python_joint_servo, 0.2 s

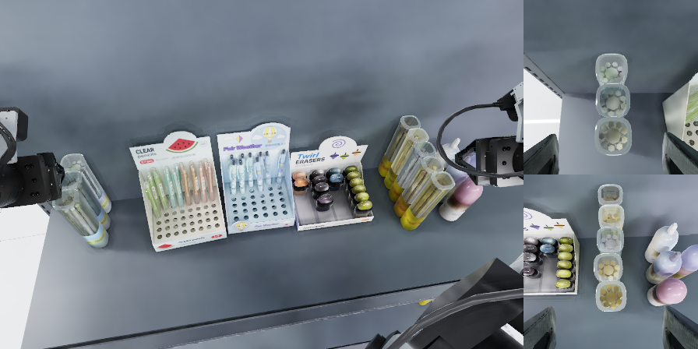R joints -56 82 87 -68 -35 -45, 260 -442 278, 68 1 -73, -2 -100 -4, 68. L joints 7 72 74 -48 3 6, 348 262 270, 70 2 -72, 0 -100 -3, 67. Camera -25 -35 708, 58 -10 -81, -17 -99 0
right.servo_j([-0.970, 1.438, 1.521, -1.182, -0.609, -0.793])
right.gripper.move(0.068)
left.servo_j([0.119, 1.255, 1.285, -0.833, 0.059, 0.103])
left.gripper.move(0.067)

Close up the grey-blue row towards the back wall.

left.servo_j([0.128, 1.235, 1.340, -0.930, 0.079, 0.121])
left.gripper.move(0.068)
